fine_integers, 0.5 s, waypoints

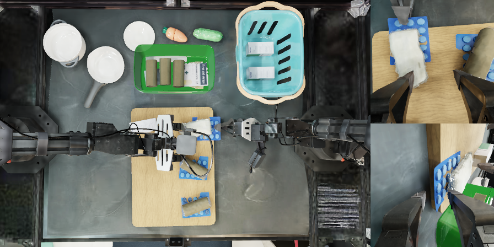R 35 -133 24, 1 81 -58, 0 58 81, 31. L -9 -21 59, -1 -59 -81, -100 2 0, 56. Camera 16 -9 868, 4 -2 -100, 0 -100 2
3521,-13311,2393,50,27846,14359,3080,-872,-2094,5904,18384,-18699,5990,5595

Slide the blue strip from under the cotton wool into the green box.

3215,-12158,2200,-192,27923,14267,3006,-679,-1932,3830,18620,-18628,5878,5560
